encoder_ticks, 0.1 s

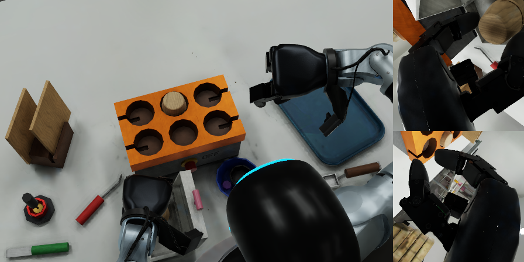R joints -64 -91 60 2 -17 -52 -15, 270 -146 196, 35 20 -91, 8 97 24, 18, tips 13 74 130, 13 96 130, -36 41 63. L joints 7 43 -27 -42 66 12 -28, 203 102 37, 7 5 -100, -72 69 -2, 46, tips 1 -60 132, 1 -111 133, -41 -45 60. Camera -69 135 950, 40 -17 -90, -39 -92 0
1323,1012,2725,2066,1858,1452,1873,18,13,74,130,13,96,130,-36,41,63,2123,2542,1741,1574,2794,2187,1728,46,1,-60,132,1,-111,133,-41,-45,60

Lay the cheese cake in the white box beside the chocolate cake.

1323,1012,2725,2066,1858,1452,1873,24,13,74,130,13,95,130,-36,41,63,2109,2554,1765,1518,2774,2205,1665,52,1,-60,132,1,-111,133,-41,-45,60
